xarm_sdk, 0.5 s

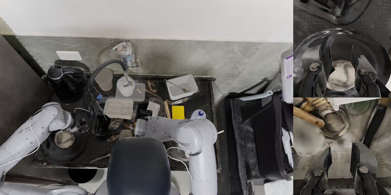R 370 -12 -11, 18 4 -98, -14 -99 -6, 28. L 350 305 134, 9 -23 -97, -92 -40 1, 24. Camera 59 -27 1173, 42 1 -91, 3 -100 0
right.set_servo_cartesian([370.2, -11.7, -10.6, -176.3, -9.7, -8.8])
right.set_gripper_position(198)
left.set_servo_cartesian([349.9, 304.5, 134.2, 179.6, -14.1, -66.2])
left.set_gripper_position(172)

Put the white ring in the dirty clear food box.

right.set_servo_cartesian([370.7, -9.2, -15.7, -176.9, -10.2, -8.7])
right.set_gripper_position(197)
left.set_servo_cartesian([349.8, 304.4, 134.1, 179.6, -14.0, -66.1])
left.set_gripper_position(176)
